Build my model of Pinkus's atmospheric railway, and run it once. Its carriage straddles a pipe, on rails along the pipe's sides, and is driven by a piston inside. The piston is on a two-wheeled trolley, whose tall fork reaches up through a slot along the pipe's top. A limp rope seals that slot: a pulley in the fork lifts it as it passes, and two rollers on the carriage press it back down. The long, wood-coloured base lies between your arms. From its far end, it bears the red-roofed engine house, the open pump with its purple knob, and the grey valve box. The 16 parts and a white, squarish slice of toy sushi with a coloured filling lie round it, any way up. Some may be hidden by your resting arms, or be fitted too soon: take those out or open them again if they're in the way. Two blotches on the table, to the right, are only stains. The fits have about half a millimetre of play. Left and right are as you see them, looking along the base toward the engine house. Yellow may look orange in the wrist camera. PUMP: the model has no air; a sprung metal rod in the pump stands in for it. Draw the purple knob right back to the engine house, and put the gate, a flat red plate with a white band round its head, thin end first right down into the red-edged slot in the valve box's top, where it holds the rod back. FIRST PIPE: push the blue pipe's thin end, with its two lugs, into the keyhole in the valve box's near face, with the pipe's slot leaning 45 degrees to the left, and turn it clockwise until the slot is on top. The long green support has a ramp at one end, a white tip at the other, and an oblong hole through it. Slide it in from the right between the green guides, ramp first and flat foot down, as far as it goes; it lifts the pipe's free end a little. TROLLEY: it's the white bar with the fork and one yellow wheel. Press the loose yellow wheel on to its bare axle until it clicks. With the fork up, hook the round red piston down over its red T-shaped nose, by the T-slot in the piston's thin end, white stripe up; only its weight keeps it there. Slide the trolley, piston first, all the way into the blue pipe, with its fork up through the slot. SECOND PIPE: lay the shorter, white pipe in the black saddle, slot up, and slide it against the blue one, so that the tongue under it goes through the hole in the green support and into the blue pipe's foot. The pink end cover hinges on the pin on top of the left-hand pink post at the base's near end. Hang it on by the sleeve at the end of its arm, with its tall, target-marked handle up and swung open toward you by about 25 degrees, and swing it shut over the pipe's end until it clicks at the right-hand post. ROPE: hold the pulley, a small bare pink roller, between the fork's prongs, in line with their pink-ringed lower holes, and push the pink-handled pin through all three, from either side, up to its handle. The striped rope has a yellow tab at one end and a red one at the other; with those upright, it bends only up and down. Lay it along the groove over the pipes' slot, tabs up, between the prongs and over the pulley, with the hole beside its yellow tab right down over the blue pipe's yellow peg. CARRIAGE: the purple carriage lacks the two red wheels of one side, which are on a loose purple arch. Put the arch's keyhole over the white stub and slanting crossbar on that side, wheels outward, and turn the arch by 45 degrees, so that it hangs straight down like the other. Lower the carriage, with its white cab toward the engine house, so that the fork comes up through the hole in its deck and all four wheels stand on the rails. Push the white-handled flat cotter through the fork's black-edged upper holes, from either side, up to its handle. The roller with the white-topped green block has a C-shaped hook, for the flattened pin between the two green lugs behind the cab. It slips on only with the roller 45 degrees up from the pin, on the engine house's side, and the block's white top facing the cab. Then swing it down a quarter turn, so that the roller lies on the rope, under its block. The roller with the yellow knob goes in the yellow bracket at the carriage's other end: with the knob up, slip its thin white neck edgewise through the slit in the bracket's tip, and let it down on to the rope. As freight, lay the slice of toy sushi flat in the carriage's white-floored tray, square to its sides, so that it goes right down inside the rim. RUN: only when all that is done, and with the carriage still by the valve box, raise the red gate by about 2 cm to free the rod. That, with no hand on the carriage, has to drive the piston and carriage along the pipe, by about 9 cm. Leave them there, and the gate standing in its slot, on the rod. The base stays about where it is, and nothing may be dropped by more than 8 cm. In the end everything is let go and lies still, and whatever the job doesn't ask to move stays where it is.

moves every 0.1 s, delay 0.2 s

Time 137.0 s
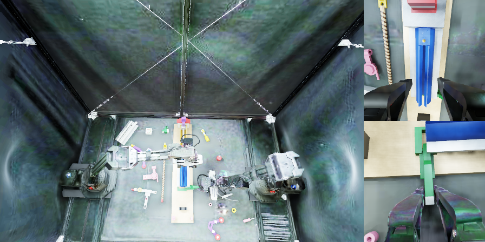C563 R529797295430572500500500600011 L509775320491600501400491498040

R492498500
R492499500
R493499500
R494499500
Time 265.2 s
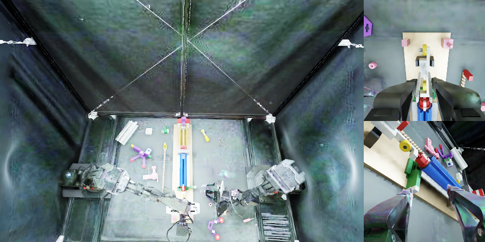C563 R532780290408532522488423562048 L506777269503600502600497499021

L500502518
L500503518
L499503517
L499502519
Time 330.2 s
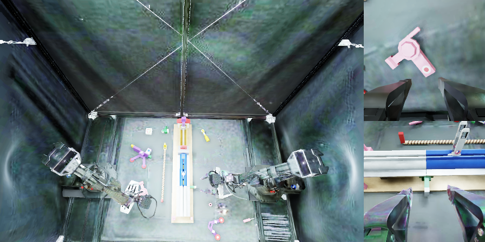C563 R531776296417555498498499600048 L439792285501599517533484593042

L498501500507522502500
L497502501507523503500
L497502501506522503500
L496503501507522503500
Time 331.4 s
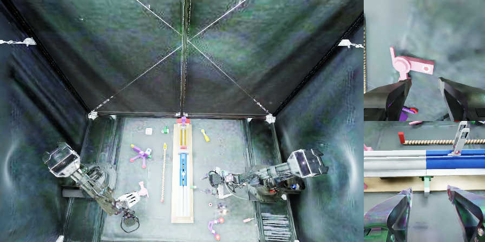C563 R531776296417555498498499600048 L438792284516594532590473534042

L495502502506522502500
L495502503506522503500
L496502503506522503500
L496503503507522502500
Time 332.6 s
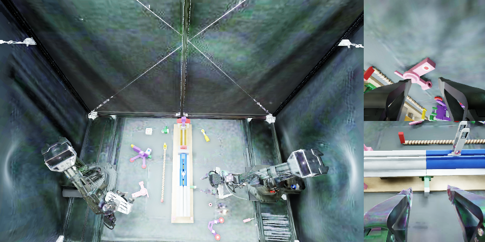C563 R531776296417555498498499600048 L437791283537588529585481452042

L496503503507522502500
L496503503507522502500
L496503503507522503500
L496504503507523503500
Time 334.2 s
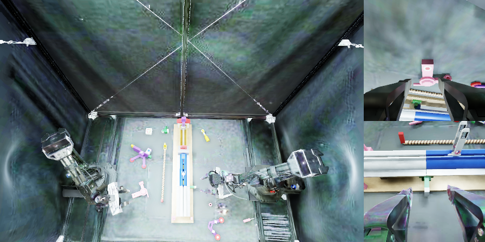C563 R531776296417555498498499600048 L436791283548586515532498405042

hold
hold
hold
hold
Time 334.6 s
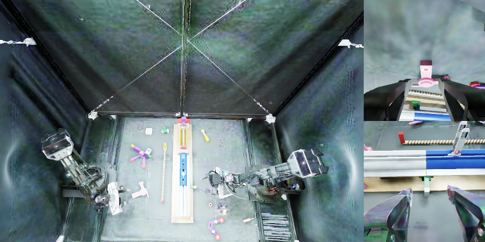C563 R531776296417555498498499600048 L435792284548586515532499405042

L504508502
L508514502501499499500
L509516503
L507514502
L506511502
L505509501
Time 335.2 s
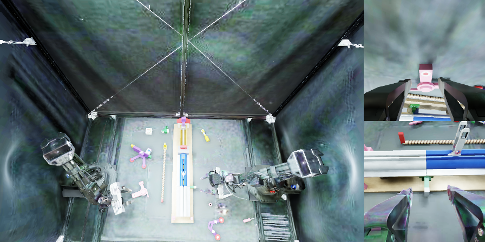C563 R531776296417555498498499600048 L438796285548586517533500406042

L505507500
L503505501
L503504501
L503506502
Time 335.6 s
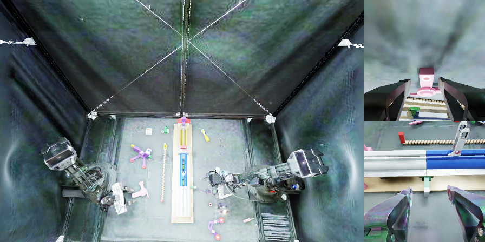C563 R531776296417555498498499600048 L439799285548586517533500406042

L503507502
L502504501
hold
hold
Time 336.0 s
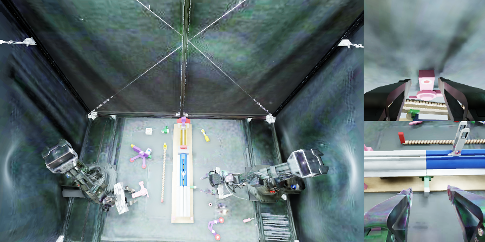C563 R531776296417555498498499600048 L440801285548586517533500406042

hold
L500500500500499500460
L500500501500499500460
L500500500500499500472
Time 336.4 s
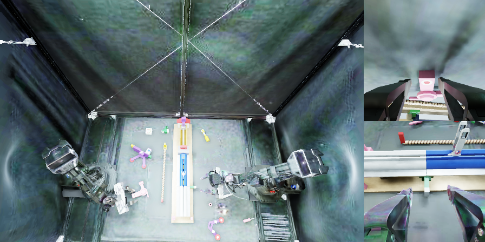C563 R531776296417555498498499600048 L441802285548586517533500406035

L500499500500499500477
L501499499500500500477
L501499499500500500477
hold
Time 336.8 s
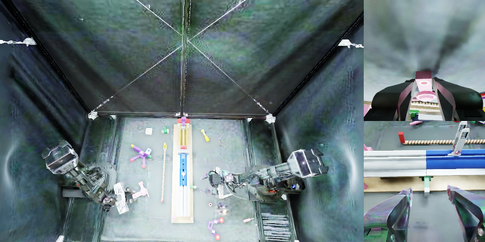C563 R531776296417555498498499600048 L440802286548586517534500406024

hold
L501499498
hold
hold
hold
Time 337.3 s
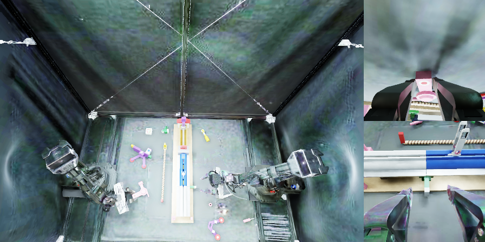C563 R531776296417555498498499600048 L440802286548586518534500406024

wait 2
R497499494496501497500
R495500489492502494500
R493499484488502493500
R492498482488502492500
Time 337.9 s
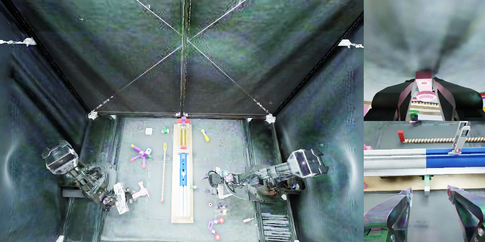C563 R531777295418557498499502600048 L440802285548586517534500406024

R492497481489502492500
R492498481490502491500
R493498486492501494500
R493497486493502493500
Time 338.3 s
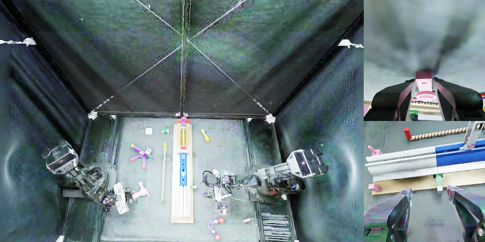C563 R528776290424564492503515599048 L440802285548586517534500406024

R492498485493503492500
R492498482493503491500
R493497484494503493500
R493497485496504493500
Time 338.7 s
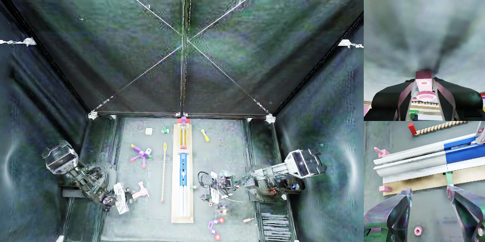C563 R526776286430570488508525597048 L440802285548586517534500406024

R492497484498504492500
R491497482500502491500
R493497485500501493500
R493497487499503494500 L500495500
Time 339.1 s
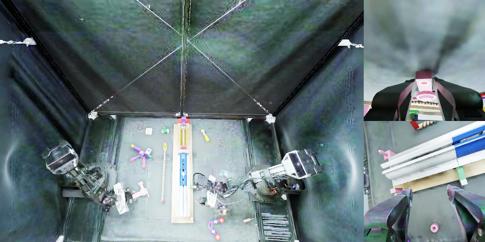C563 R525776281437576487519531593048 L440802285548586517534500406024

R494497488499504495500 L500489500
R494497487499503495500 L501484500
R494496487499503495500 L501482500499499500490
R493496488499504494500 L501482500
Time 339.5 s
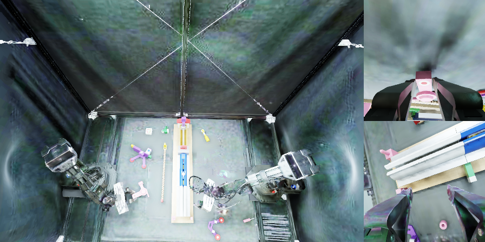C563 R523776277443581489526530592048 L441799285548586517533501406024

R494496489499504495500 L501485500
R494496488499504496500 L502485500497497502490
R494496488500504497500 L503485500496496504490
R494496488501504496500 L504484500495495505490
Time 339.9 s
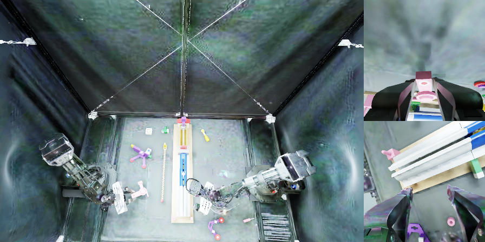C563 R521776274448585491533529590048 L441794285548586516533500406024

R494495487501504496500 L505484499495496505490
R495496488500504496500 L505483498495496505490
R495496488500504497500 L505483498495495505490
R496496491501503498500 L504487499496496503490
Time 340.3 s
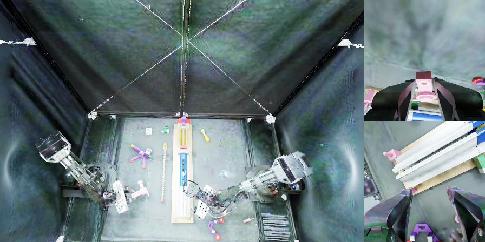C563 R520776271453588495540527587048 L442788285542590514536498407024

R495495490501503498500 L504487499495496504490
R494495489501504498500 L504486498495496504490
R494495489502506498500 L506484498494496505490
R494495488502506498500 L506483497494496505490
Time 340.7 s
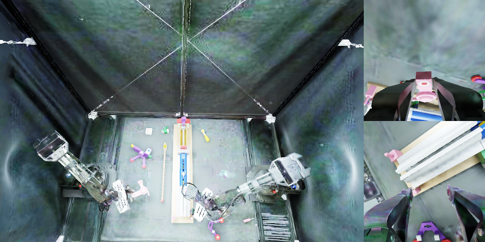C563 R519776269456590498546525585048 L443784284537592511539495408024

R494495487502505498500 L506482498494495505490
R495495489502505498500 L505484497495496505490
R495494489502505499500 L505484497494496505490
R494494489503506500500 L506483496494496505490
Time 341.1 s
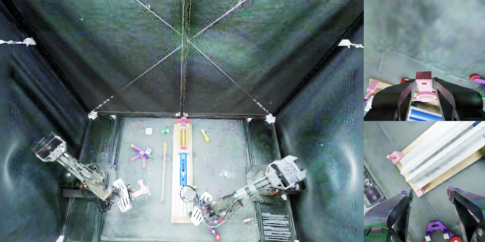C563 R517776265460592503554521581048 L444778284531595507542493410024

R494494489503506500500 L506483497494495506490
R495495488503506499500 L506483497494496506490
R494494488503506499500 L507484497494496506490
R495494490502505500500 L506486497495496505490
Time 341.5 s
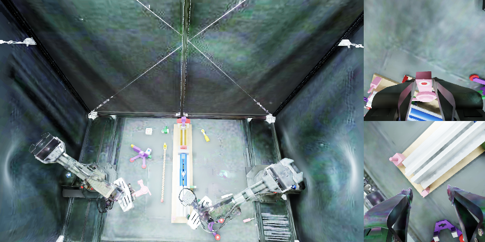C563 R516776263462592509561517577048 L445773283524597502546490412024

R495493490503505501500 L507487496494496505490
R494493490503507501500 L508487495494496506490
R495493488503507501500 L510486495493496507490
R494493488503508502500 L511485494493496507490
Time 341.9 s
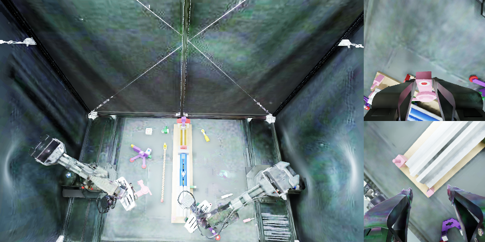C563 R514776260465592515568514572048 L447768282518598497550488414024

R495493488504507502500 L510486494493495506490
R495493489504507502500 L511488494493495506490
R495492489504507503500 L512490493493496507490
R494492489504507503500 L514490492493496507490
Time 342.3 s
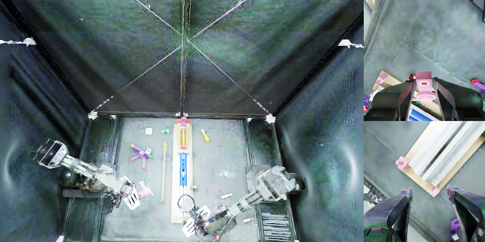C563 R513776257467592522575512565048 L450764280510599491555487417024

R494492488503507503500 L514490492493496507490
R496492490503507503500 L513491493494496506490
R496492491503507504500 L514492492493496506490
R496492491503506504500 L515494492493496506490
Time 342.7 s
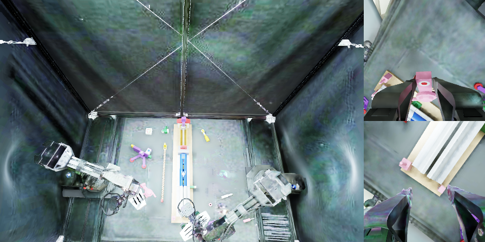C563 R511776254468590529581510558048 L454761277502599484559486421024

R496492490503507504500 L516495491493496506490
R496491490503507504500 L516495491493496505490
R496491490503507504500 L516495491493496505490
R497492492502504503500 L512495494495497504490
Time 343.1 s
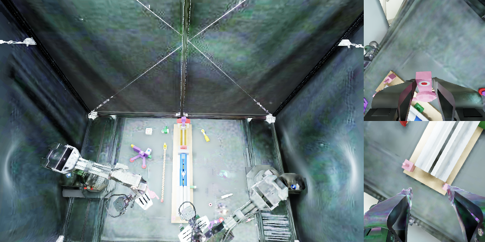C563 R510776252468588535586511551048 L459759275496597478564486424024

R497492493502504504500 L512495494495497504490
R497491493502505505500 L514496492494497504490
R497491491503506505500 L516497492493496505490
R497491491503506505500 L517497492493496505490
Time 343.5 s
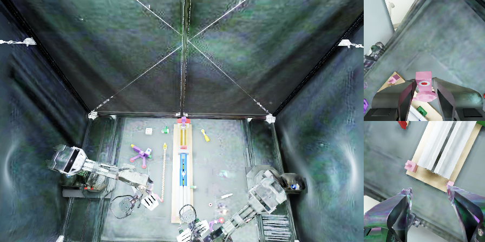C563 R509776250468586540589512545048 L463759272491596473567486427024

R497491491503506505500 L516496491493496505490
R497491492502505505500 L515495492494497505490
R497491492502505505500 L515496492494496505490
R497490492502506505500 L516496492494496505490
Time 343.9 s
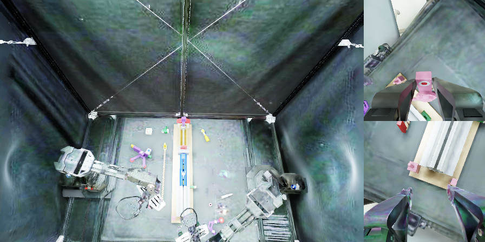C563 R508776248468583545591514538048 L468759270485593466570485430024

R497490492502506505500 L516496491493496505490
R497490492502506506500 L516495491493496505490
R497489492502506506500 L516494492493496505490
R498490493502505505500 L515494492494496504490
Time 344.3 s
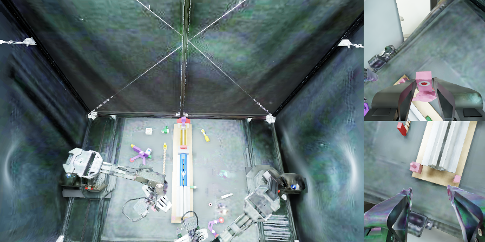C563 R507776246469581550593517531048 L473759267480590460573486433024

R498490492502505505500 L515494492494496504490
R498490492501505506500 L515494492494496505490
R498490492501506506500 L516494491493496505490
R498490491502505507500 L516494492493496505490
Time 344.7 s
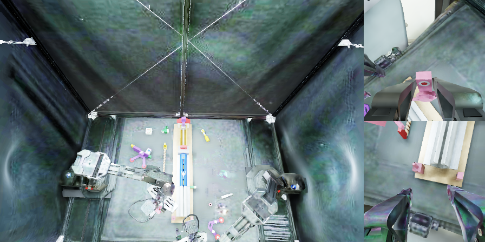C563 R506775245469578554595520525048 L478759264476586455576488436024

R498489491502505507500 L516493491493496505490
R499489492501505506500 L516493493493496504490
R498489492501505506500 L515493493493496504490
R498490493501506506500 L516493492493496504490
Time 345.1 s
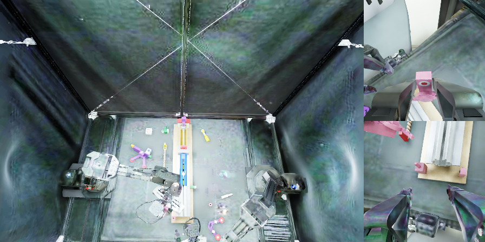C563 R506775243468575558595525519048 L483760261472581449579489440024

R498489493501506507500 L517493492493496505490
R499489492501505507500 L516493491493496505490
R499489491501505507500 L516493492493496504490
R499488492501505506500 L514492493494496503490
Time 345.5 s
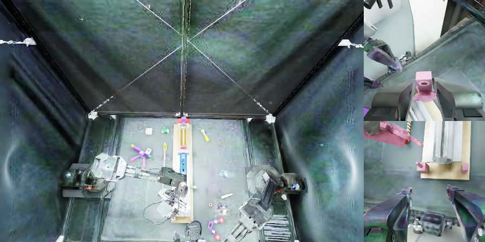C563 R505775241469573561595530512048 L488760258469576443582492444024

R499488493500505507500 L514494494493496504490
R499488493500505507500 L514496493493497504490
R498489493500505507500 L514496493493496504490
R499489493500505507500 L514496494493496504490
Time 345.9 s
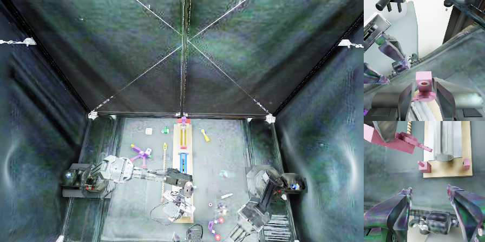C563 R504775240469570564593536506048 L493761255466570438585494447024

R499489493500505507500 L512496494493497503490
R500488493500504506500 L511495496493497503490
R500488494500503505500 L509493497495497502490
R500488494500503505500 L508493497495497501490
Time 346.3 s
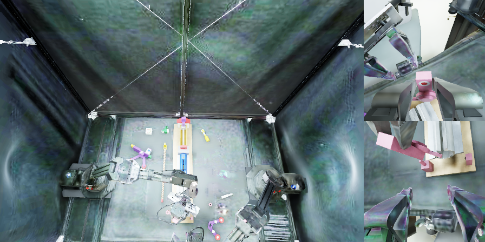C563 R503775239469568566591541500048 L497764253464564433587497450024

R500488494500503505500 L508494497495498501490
R501489495500503504500 L508495498495498501490
R501489494500502504500 L507494498496498501490
R501488495500502504500 L507493498496498501490
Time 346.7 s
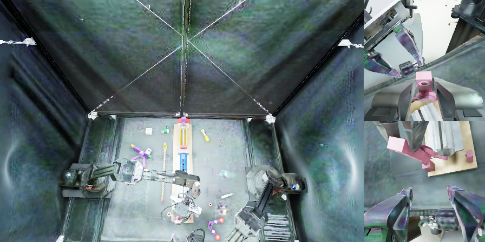C563 R503775238469567568590544497048 L499765252463561430588498452024

R500488495499502505500 L506492498496498500490
R501489495499501504500 L506492499496498500490
R501489495499501504500 L506492499496498500490
R501488495499501504500 L506491499496498500490
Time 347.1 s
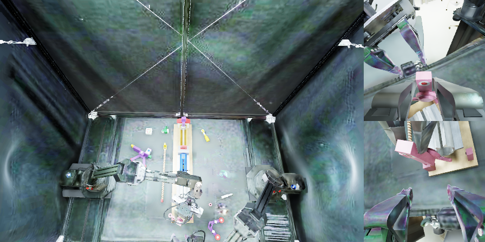C563 R502775237469566569588547494048 L500767251462558428588500453024

R500488495500502504500 L505491499496498500490
R501489495500502504500 L505491499496498500490
R501489495500501504500 L506492499497498500490
R501488494499501504500 L506492499497498500490
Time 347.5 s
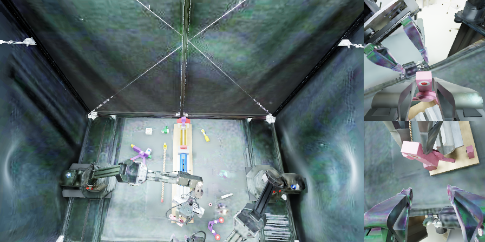C563 R502775237469565569587549493048 L502768250462555426589501454024

R501488495499501503500 L505492499496498500490
R502488495500502503500 L506491499496498500490
R502489495500502503500 L506491499496498500490
R502489496500501503500 L504489500497499499490
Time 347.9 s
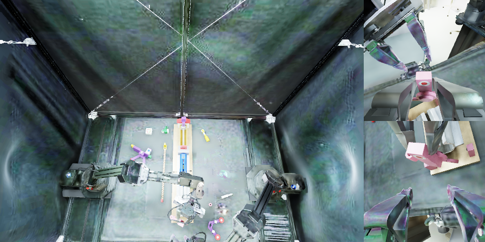C563 R502775236469565570586550491048 L503770249462553425590502456024

R502489496 L503488501498499498490
R502488496 L502487501498499498490
R502488496 L503487501498499498490
R501490497 L502487501498499498490
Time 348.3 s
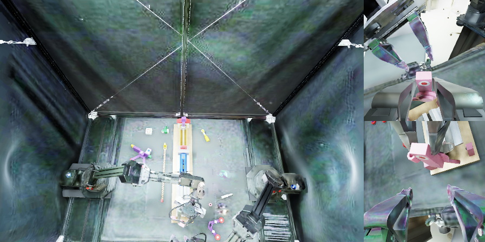C563 R502775236470564570585551490048 L503770249461552424590502456024

R500491498 L502489501
R500493500 L501491500
R499494500 L501492500
R500496500 L501493499
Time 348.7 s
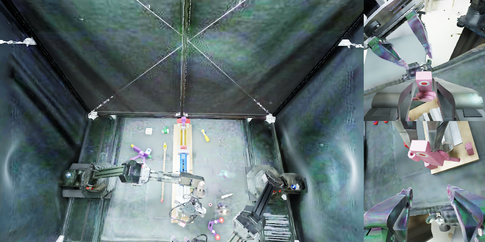C563 R502774235469564570585552490048 L504769249462551423590502457024

R500497500 L500495500
L500497500
hold
hold
